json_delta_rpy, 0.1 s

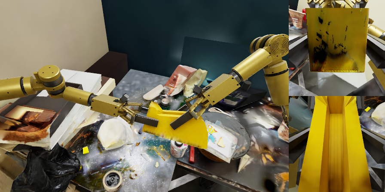R 337 -55 443, -25 75 -61, 85 -13 -50, 78. L 346 -11 447, -22 -97 -13, -86 13 49, 79. Camera -28 28 879, 75 2 -66, 3 -100 0

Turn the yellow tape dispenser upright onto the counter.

{"right": {"position": {"x": 0.9, "y": -1.3, "z": -1.1}, "rotation": {"roll": -0.4, "pitch": -2.0, "yaw": 0.0}, "grip": 0.66}, "left": {"position": {"x": 1.5, "y": -1.9, "z": -0.7}, "rotation": {"roll": -0.5, "pitch": -1.9, "yaw": 0.0}, "grip": 0.66}}
